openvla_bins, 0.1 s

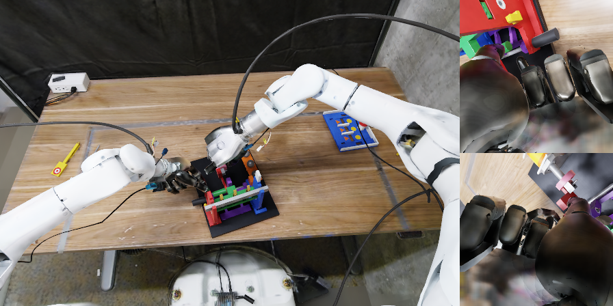R -23 37 849, -8 34 94, 96 -22 16, 35, tips -20 -143 240, -18 -187 241, 3 -143 142, 23 -147 143, 40 -148 124. L -70 108 866, 67 68 30, -27 -15 95, 23, tips -42 150 231, -42 181 230, -19 151 138, 1 153 133, 18 163 120. Camera 875, 0 -55 -83

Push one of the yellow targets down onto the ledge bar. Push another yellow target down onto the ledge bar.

136 125 124 129 131 130 100 128 128 128 128 128 128 128 128 128 128 128 128 128 128 128 119 124 127 130 124 127 77 128 128 128 128 128 128 128 128 128 128 128 128 128 128 128
